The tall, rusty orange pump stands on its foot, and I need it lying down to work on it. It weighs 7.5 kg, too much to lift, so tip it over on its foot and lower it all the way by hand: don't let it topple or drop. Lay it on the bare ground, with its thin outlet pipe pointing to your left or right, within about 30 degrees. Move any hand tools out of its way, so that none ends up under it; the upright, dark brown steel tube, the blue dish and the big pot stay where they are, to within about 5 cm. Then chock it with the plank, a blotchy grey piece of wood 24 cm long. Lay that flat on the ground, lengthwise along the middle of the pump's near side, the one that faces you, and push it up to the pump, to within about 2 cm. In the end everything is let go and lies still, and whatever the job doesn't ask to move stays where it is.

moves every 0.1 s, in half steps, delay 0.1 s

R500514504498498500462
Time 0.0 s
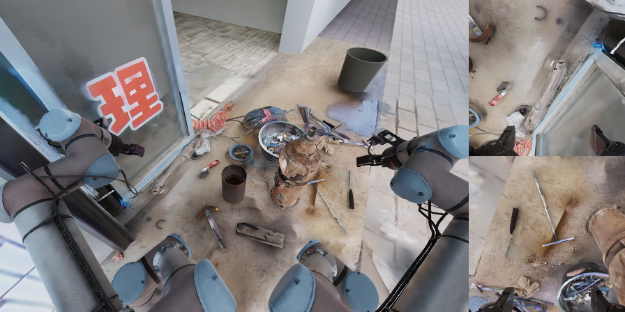C550 R628638365505586550400503504088 L403640374502587550400501503087

R501530508494496501462
R502570518488492499462
R503606526482490498490
R504650536473486497469
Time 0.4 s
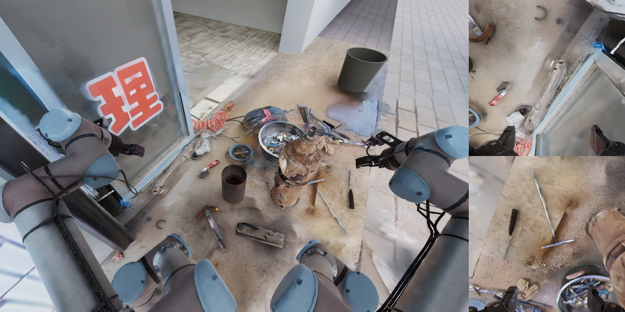C550 R628642366504588548400503502073 L403640374502587550400501503087

R505682544470482498484
R506706550466480498500
R504720554462478498500
R504726554461478496500
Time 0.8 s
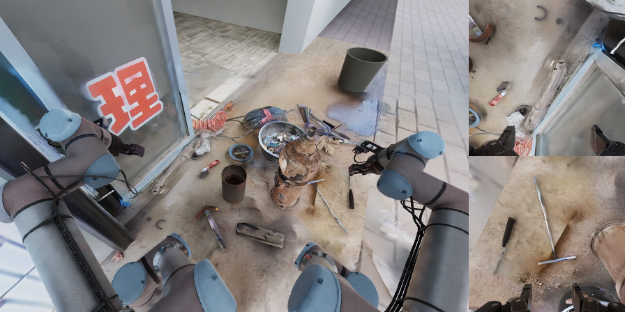C550 R629662371502593538400504495050 L403640374502587550400501503087

R504728554459476497500
R504730554459476497500
R504730554459476497500
R504728552461478496500
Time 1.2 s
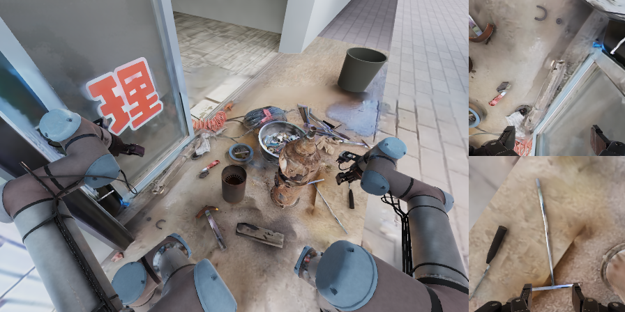C550 R630689378500598522401503485050 L403640374502587550400501503087

R504726550464478498500
R503708540470482498500
R502690532474484499500
R501648522482488498500
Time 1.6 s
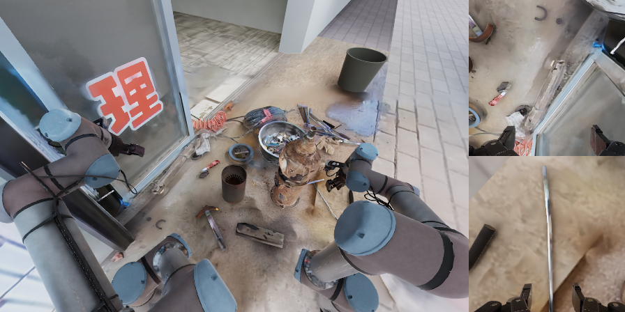C550 R631716384499600507403501476050 L403640374502587550400501503087

R500612514488492499500
R499572508494496499500
R498542504
R498522502
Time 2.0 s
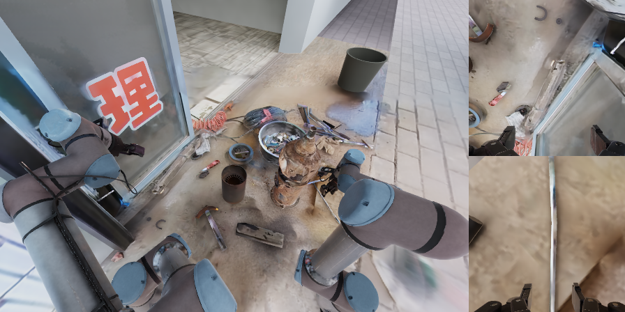C550 R631731386500600500404500472050 L403640374502587550400501503087

R500512500
R500506500
hold
hold
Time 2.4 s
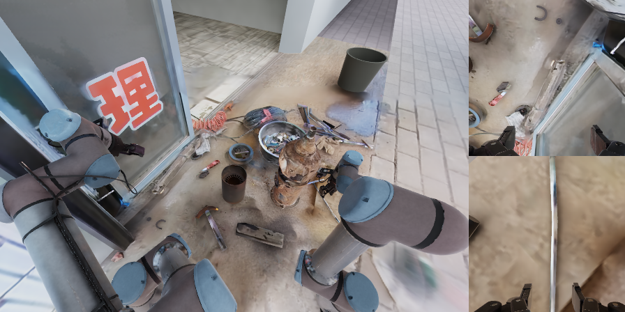C550 R630733386500600500404500472050 L403640374502587550400501503087

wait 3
R498506500
R498514498
R496522498
R496528498
R496526498
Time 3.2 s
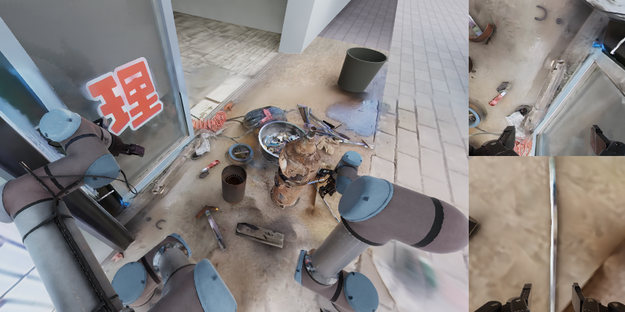C550 R630734386500600500404500472050 L403640374502587550400501503087

R498526500
R498528500
R500530500
R500532500
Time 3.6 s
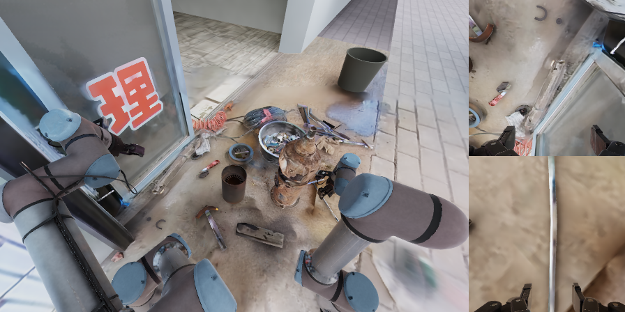C550 R630737386500600500404500472050 L403640374502587550400501503087

R500532500
R500532500
R500524500500500500460
R500514500500500500460
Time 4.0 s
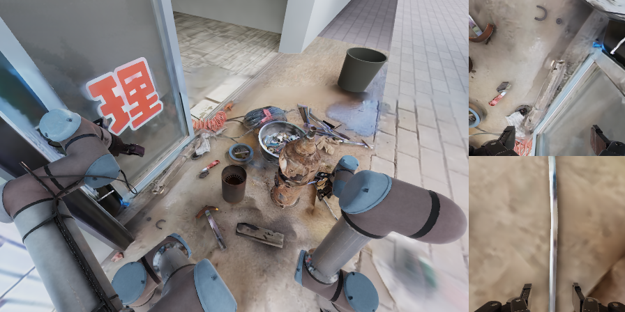C550 R630741386500600500404500472050 L403640374502587550400501503087

R500508500500500500460
hold
R500502500500500500460
R500500498500500500472
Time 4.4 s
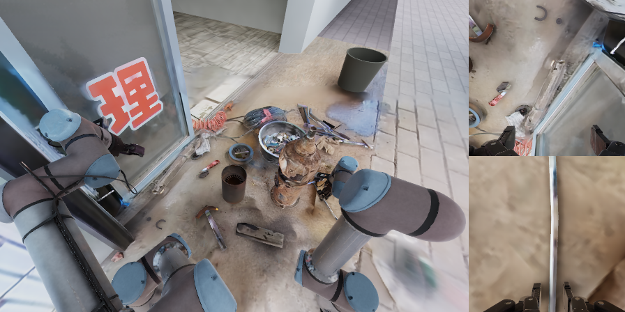C550 R630742386500600501404500472021 L403640374502587550400501503087

R500498496498500500487
R500498496498500500489
R500498496498500500489
R500498498500500500488
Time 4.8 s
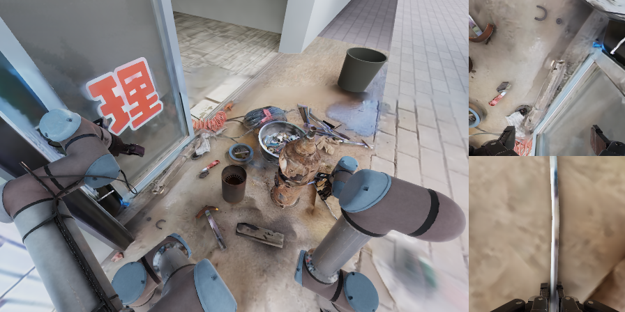C550 R630742386500600500404500472012 L403640374502587550400501503087

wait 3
R500484502
R500470502
R503442508500496500490
R506416513500492500490
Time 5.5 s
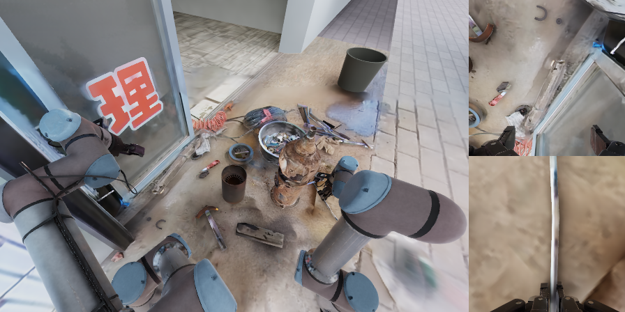C550 R630741386500600500404500472012 L403640374502587550400501503087

R517404538500476500490
R527400561500462500490
R543422596500440500490
R555444624500422500490
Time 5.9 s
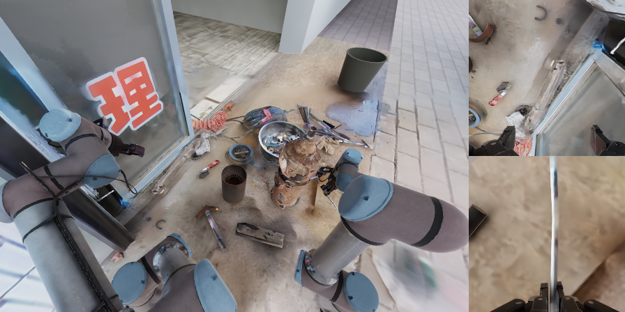C550 R631730389500600500407500464012 L403640374502587550400501503087

R566468647500408500490
R571484663498398500490
R574494671498394500490
R577498674498392500490
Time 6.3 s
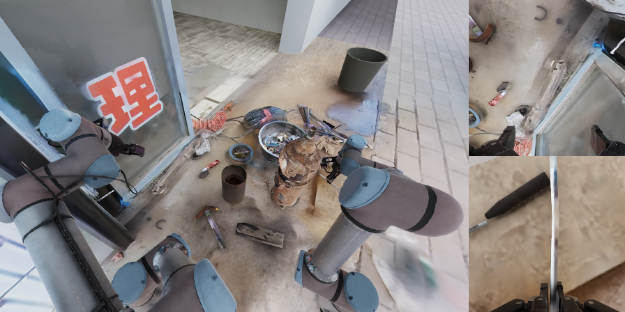C550 R639725406500600500425500433012 L403640374502587550400501503087

R577504674500392500490
R577506672500392500490
R569524655500402500490
R561540640500412500490
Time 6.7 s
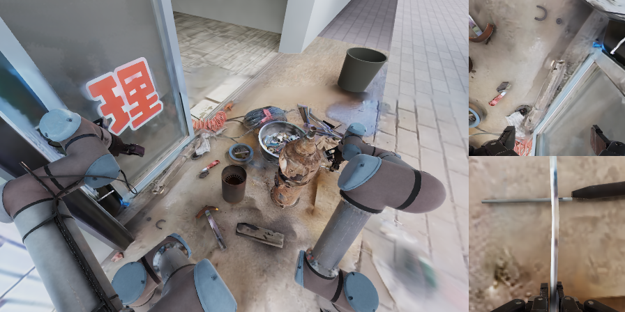C550 R648725427500600500462500408012 L403640374502587550400501503087

R545564606498434500490
R533584577498452500490
R520588548498470500490
R511586529500482500490
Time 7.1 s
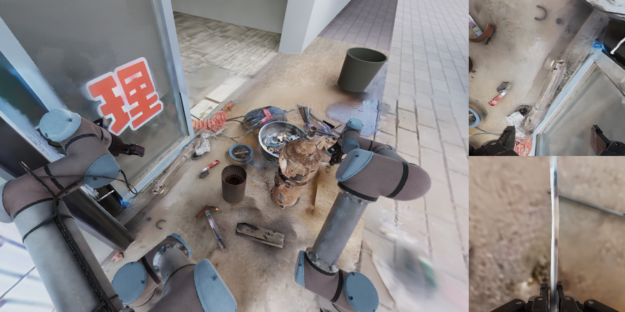C550 R654731441500600500491500400012 L403640374502587550400501503087

R506566515500490500490
R503548508
R500532502
R500520500
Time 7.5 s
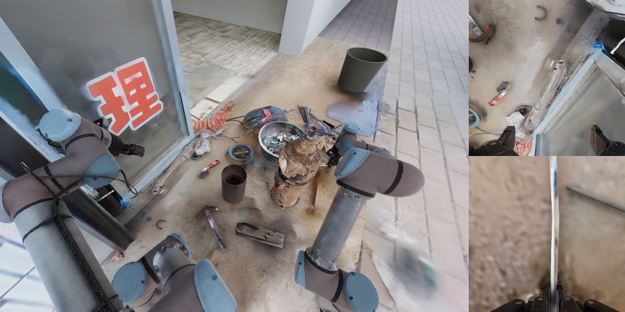C550 R655739443500600500497500400012 L403640374502587550400501503087

R500512500
R500508500
R500506500
R500504500
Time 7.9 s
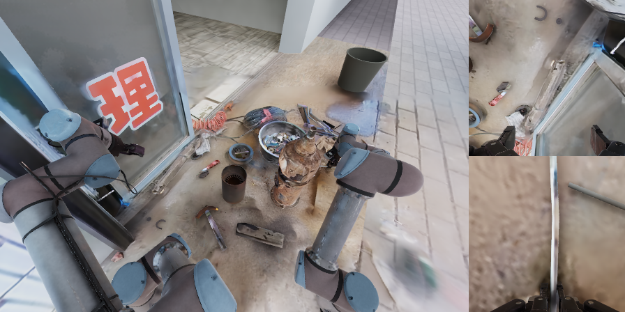C550 R655740443500600500497500400012 L403640374502587550400501503087

hold
hold
hold
hold
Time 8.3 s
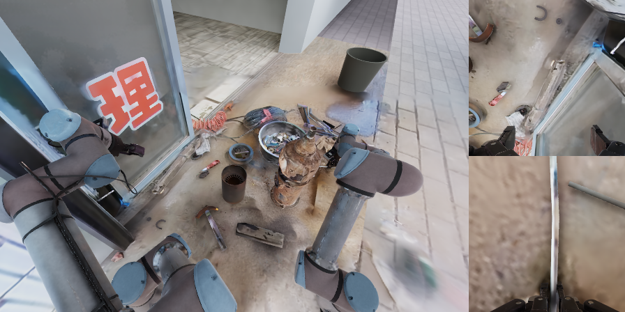C550 R655741443500600500497500400012 L403640374502587550400501503087

hold
R500498500500500500538
R500498500500500500538
R500484500500500500538
R500470500500500500538
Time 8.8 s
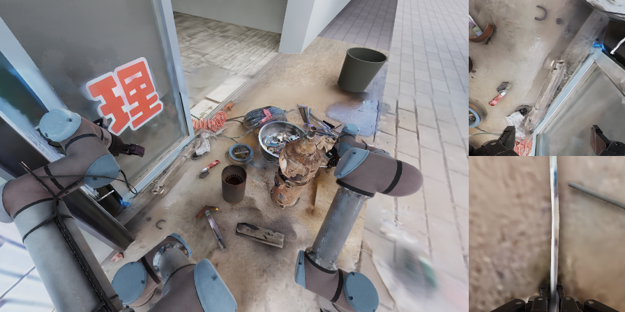C550 R655741443500600500497500400013 L403640374502587550400501503087

R502444496500506500536
R503418490500512500520
R509412473500528500515
R513410458500544500511
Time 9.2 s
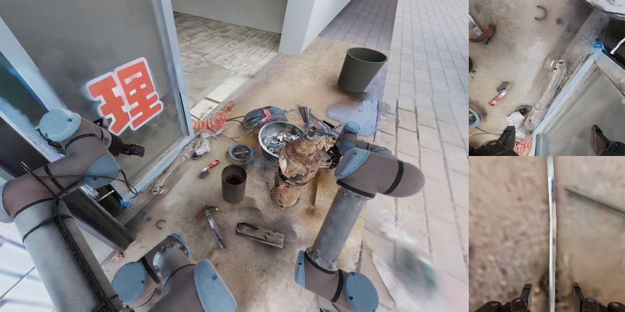C550 R655736443500600499496499400050 L403640374502587550400501503087

R521432437500564500510
R525454419500582500510
R529474406500594500506
R532488398500602500500
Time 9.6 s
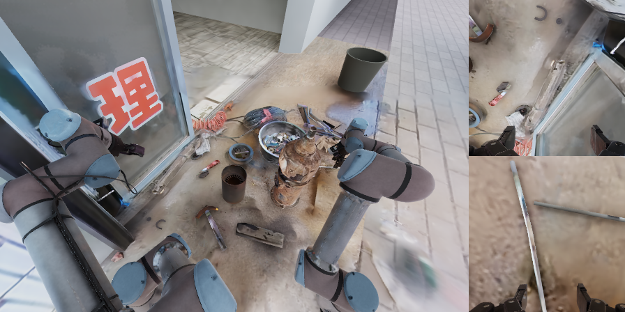C550 R657727436500600499472499404060 L403640374502587550400501503087

R534494395502608500500
R536498393502610500500
R536500391500610500500
R536500391500610500500
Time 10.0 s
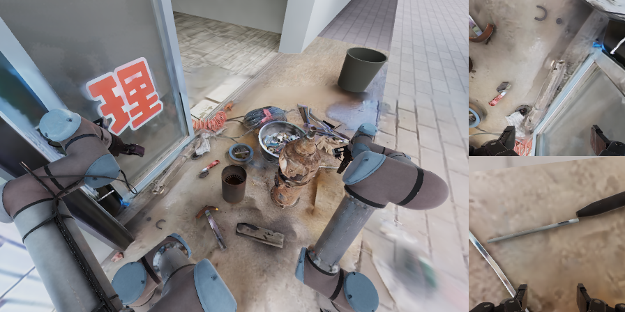C550 R662726424500600500434500425060 L403640374502587550400501503087

R534500391500610500500
R534502391500610500500
R534502391500612500500
R534502391500612500500
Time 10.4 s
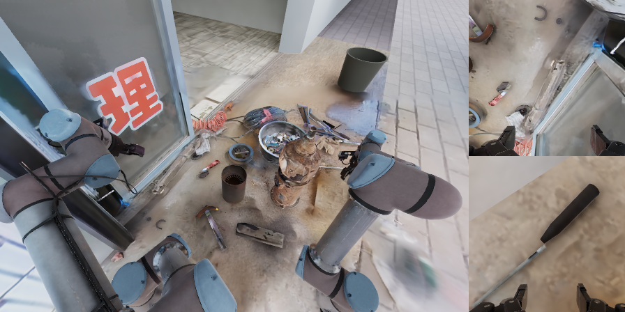C550 R666726411499600500407499462060 L403640374502587550400501503087

R532508396500606500500
R531516402500600498500
R526528416500584498500
R522538431500568498500
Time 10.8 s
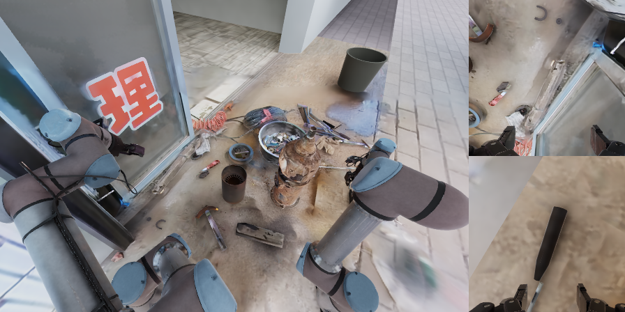C550 R670727399500600500400500506060 L403640374502587550400501503087

R515542452500548500500
R510542469500530500500
R506532483500516500500
R503524492500508500500
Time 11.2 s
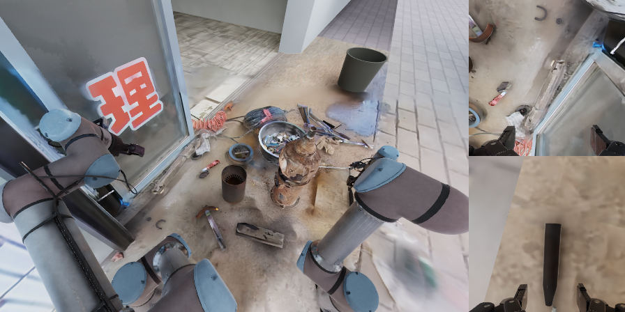C550 R672731392500600500404500528060 L403640374502587550400501503087

R501516494
R500510496
R500506496
R500504498
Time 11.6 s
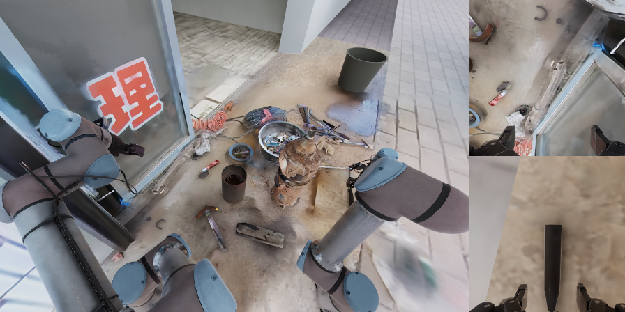C550 R672733392500600500405500530060 L403640374502587550400501503087

hold
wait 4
R498508500
R498516500
R498522500
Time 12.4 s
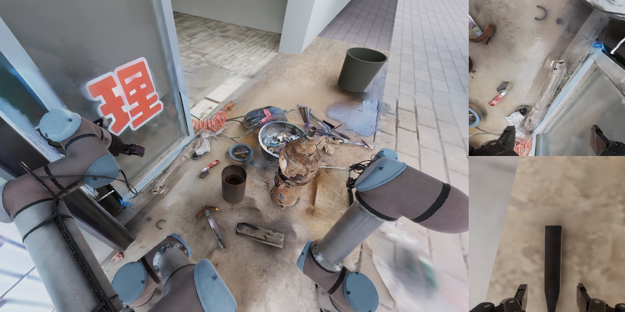C550 R672734392500600500405500531060 L403640374502587550400501503087

R496522500
R498526500
R498528500
R498530502
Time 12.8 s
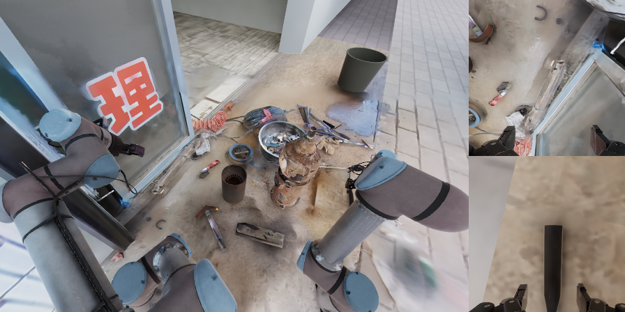C550 R672737391500600500405500531060 L403640374502587550400501503087

R498532502
R498532502
R498524502
R498516500500500500460
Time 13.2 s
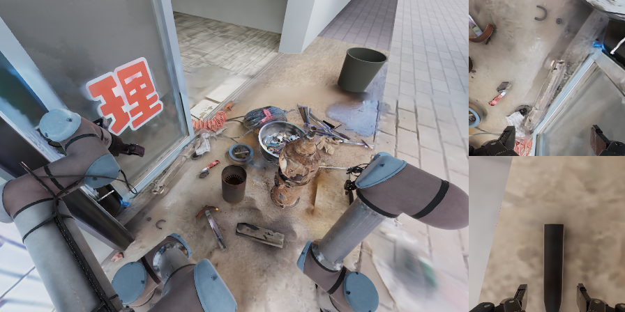C550 R672741392500600500405500531060 L403640374502587550400501503087

R498506500500500500460
R498502500500500500460
hold
R498500500500500500460
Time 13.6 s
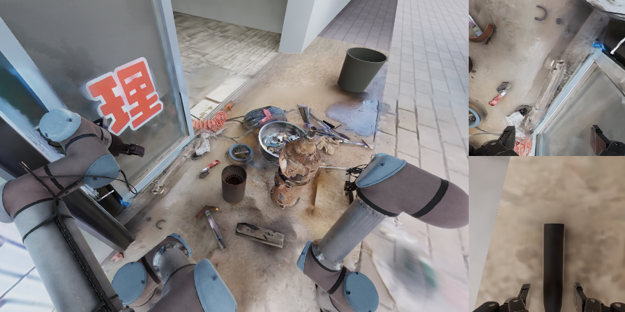C550 R672742392500600500405500531046 L403640374502587550400501503087

R498500502500500500462
R498500502500500500476
R498500502500500500476
R500500500500500500476
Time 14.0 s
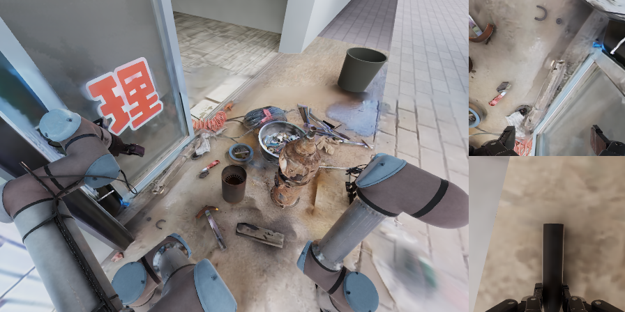C550 R672742392500600500405500531024 L403640374502587550400501503087

hold
R500486500
R500472500
R501444508500502500490
R506416517502506500490
R512404549502520500490
R519400576502532500490
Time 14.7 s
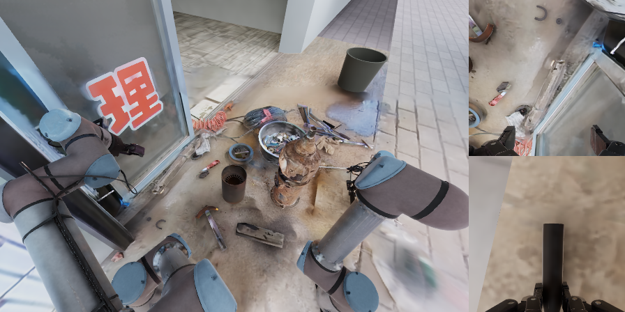C550 R672737392500600500405500532024 L403640374502587550400501503087

R528420620500550500490
R536442653500564500490
R543468678500574500490
R547482696500582500490
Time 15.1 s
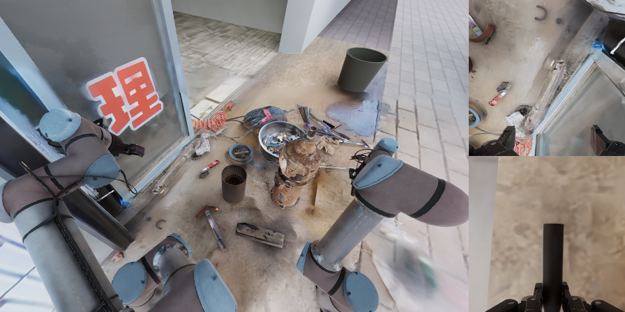C550 R675727405500600500413500549024 L403640374502587550400501503087

R548492706500586500490
R549496712500588500490
R549500712500590500490
R549504710500588500490
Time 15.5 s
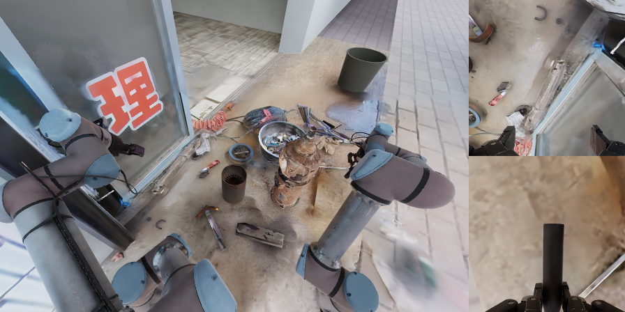C550 R681725429500600500435500576024 L403640374502587550400501503087

R542522688500580500490
R538540667500570500490
R529564624500552500490
R520582588500538500490
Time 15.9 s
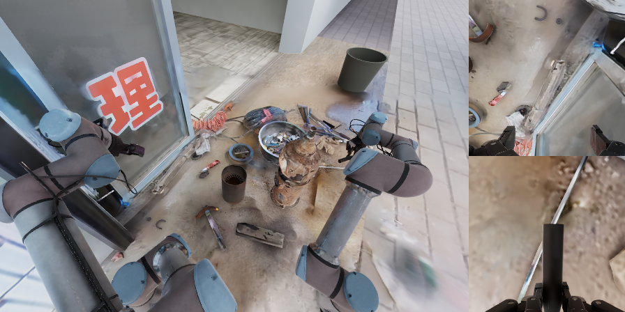C550 R686728453500600500464500593024 L403640374502587550400501503087

R512584553500524500490
R507580529500514500490
R504560516500506500490
R503542508
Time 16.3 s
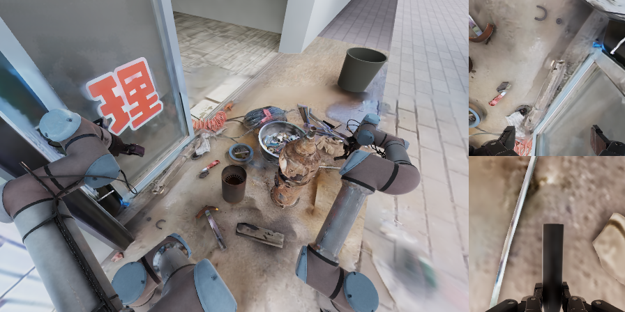C550 R688737461500600500476500597024 L403640374502587550400501503087

R502526504
R502514502
R502508502
R502504500
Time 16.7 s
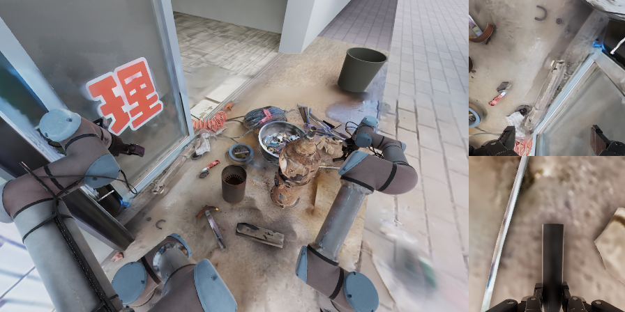C550 R688741461500600500476500597024 L403640374502587550400501503087

hold
hold
hold
R502502500500500500536
R502500500500500500536
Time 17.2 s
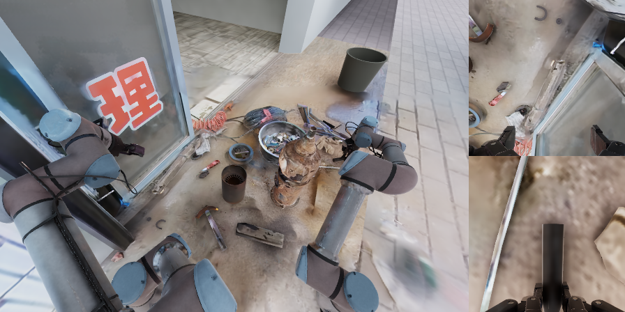C550 R688741461500600500476500597024 L403640374502587550400501503087

R502486500500500500536
R502470500500500500536
R495434495502500498535
R490400487502500498520
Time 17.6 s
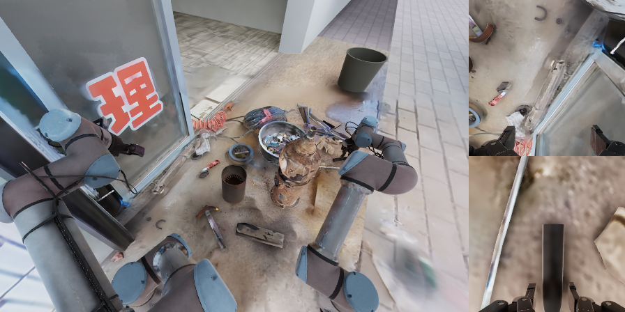C550 R688741461500600499476501597047 L403640374502587550400501503087

R472364469507496491505
R454344449509492487500
R428338422512488480500
R410338402515486476500
